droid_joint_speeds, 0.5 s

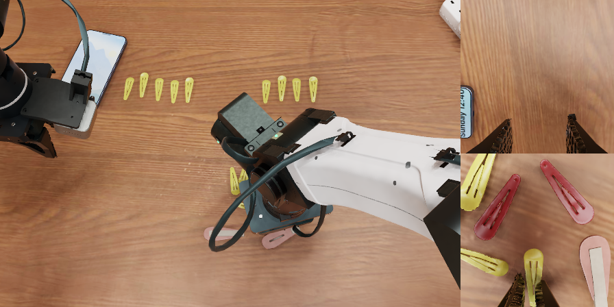R joints 44 103 56 -37 4 27, 243 -37 14, 15 4 -99, 32 -95 1, 10. L joints 9 100 74 -66 9 105, 300 268 98, -3 -16 -99, -99 12 1, 36. Camera -6 -24 699, 44 8 -90, 7 -100 -6

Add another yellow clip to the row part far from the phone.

[-0.02, -0.29, 0.06, -0.08, 0.00, 0.01, 1.00, 0.00, 0.00, 0.00, 0.00, 0.00, 0.00, 0.62]
